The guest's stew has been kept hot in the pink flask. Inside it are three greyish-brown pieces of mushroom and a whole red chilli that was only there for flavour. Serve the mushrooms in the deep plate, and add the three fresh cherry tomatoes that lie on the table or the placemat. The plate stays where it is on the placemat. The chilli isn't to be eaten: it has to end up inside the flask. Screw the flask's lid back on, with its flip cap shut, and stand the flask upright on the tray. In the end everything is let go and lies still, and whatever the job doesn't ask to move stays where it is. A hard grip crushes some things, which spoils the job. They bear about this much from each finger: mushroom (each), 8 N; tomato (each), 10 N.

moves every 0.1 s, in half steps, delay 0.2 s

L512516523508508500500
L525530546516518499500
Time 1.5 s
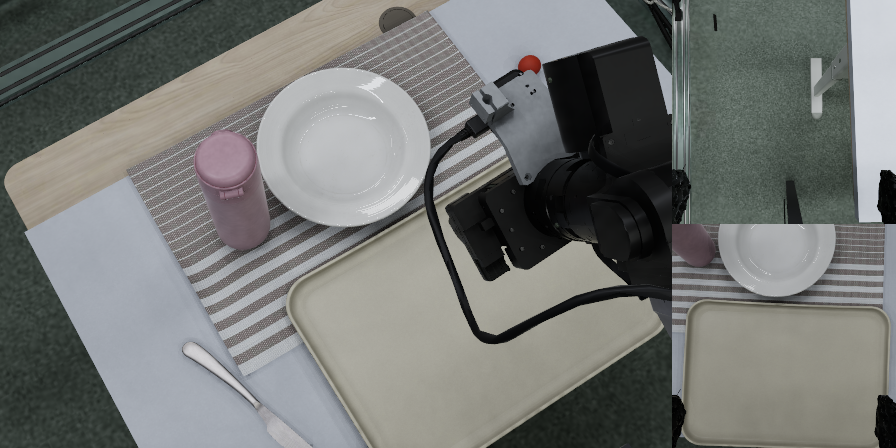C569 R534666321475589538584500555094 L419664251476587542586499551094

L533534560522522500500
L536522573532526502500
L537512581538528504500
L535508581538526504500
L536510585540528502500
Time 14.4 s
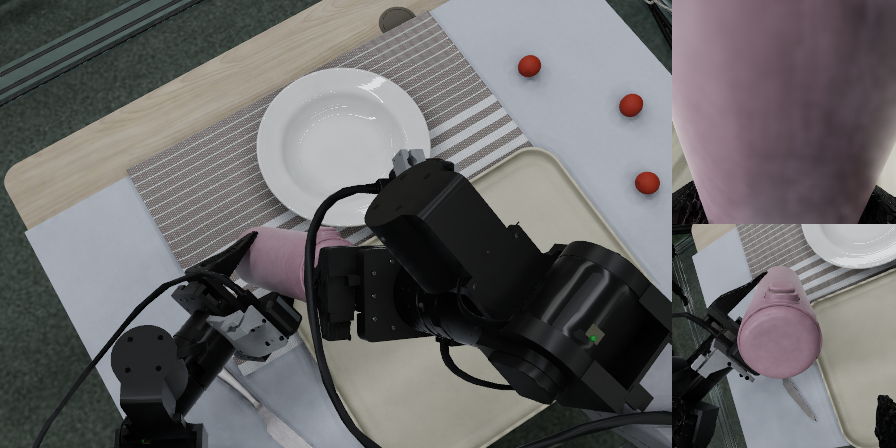C569 R506668304458584534591538518094 L484710322555514582564555447065

L500508500
R485524511 L500508500
R473546521 L500508500
R473546523 L500508500
R468538526504500501500 L500508500
R466532528 L500508500
R471532525 L500508500
R475532523 L500506500
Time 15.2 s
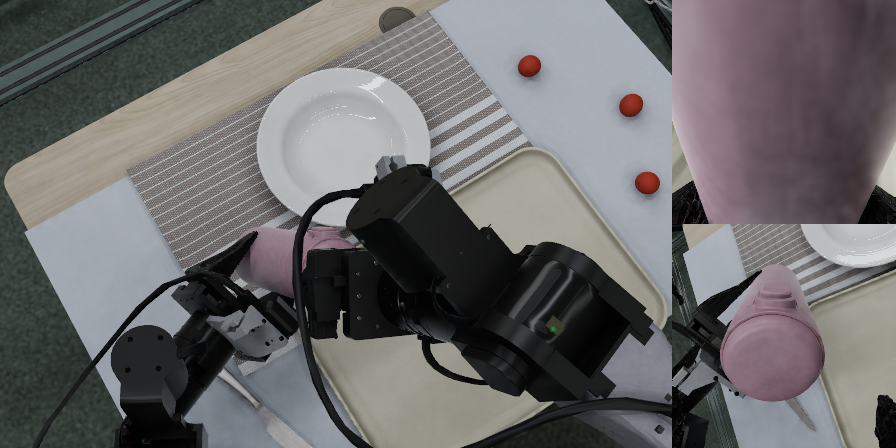C569 R503675306459584534591537518094 L484710322556514582565555447065

R477528522 L500506500
R478526520 L500506500
R483522515 L500506500
R485520515 L500506500
R485520513 L500506500
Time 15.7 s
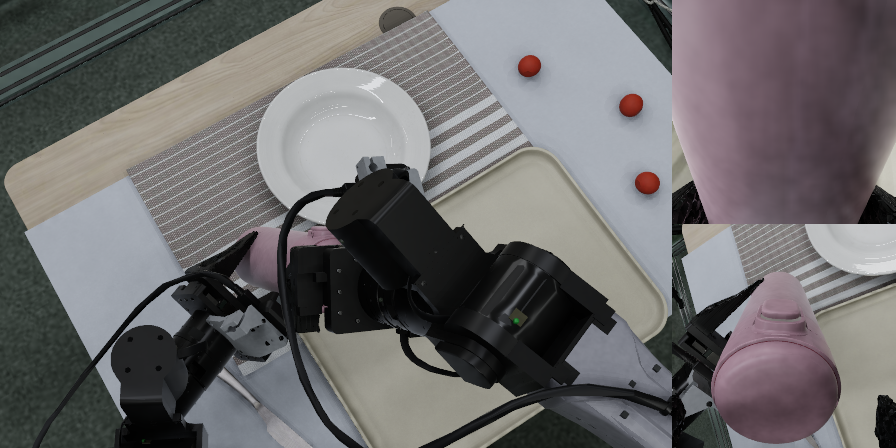C569 R499680308458584535591538519094 L484710322556514582565555447065

R485524513 L500506500
R485526513 L500506500
R487526514 L500504500
R490520510 L500504500
R492514509
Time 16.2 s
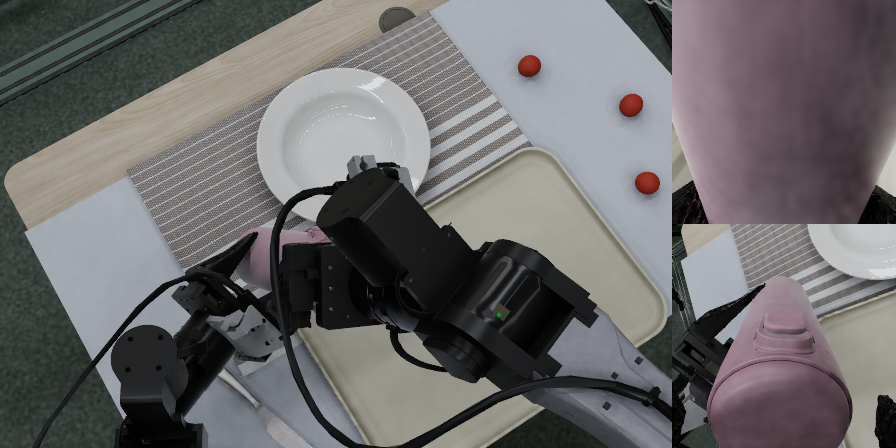C569 R498682310458583536591538519094 L484710322556514582565554447065

R493512507
R494512507
R495512505
R495512505
R497510504
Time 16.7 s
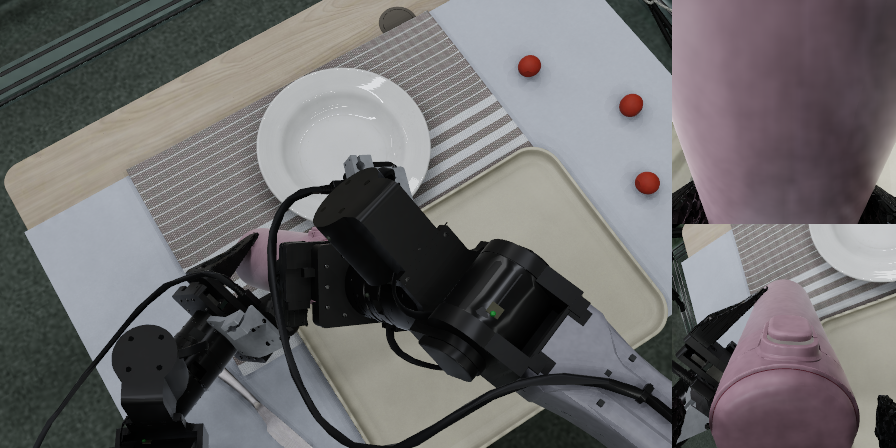C569 R497683310457583536590538519094 L484711322556515582565554446065

R497506504
hold
hold
hold
R500500500500500500460
R500498500500500500460
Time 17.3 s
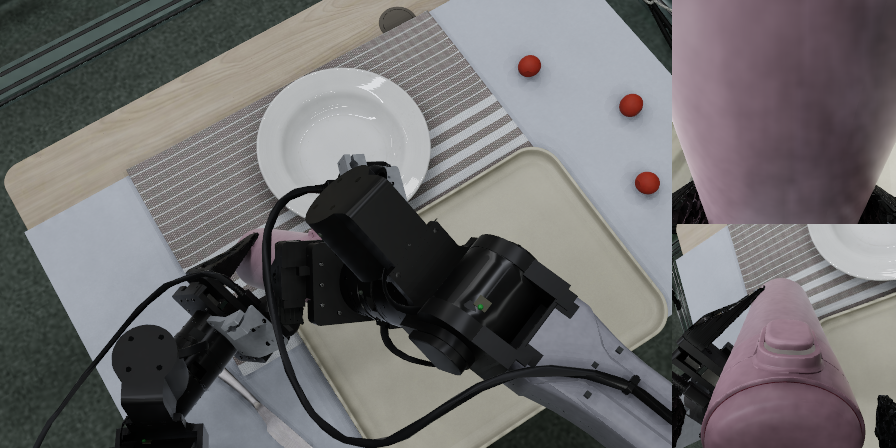C569 R496685311459584535591537518094 L484711322556515582565554446065

R500500500500500500460
R498498500500500502460
R498498500500500502460
R498498500500500502460
R498498500517464487490
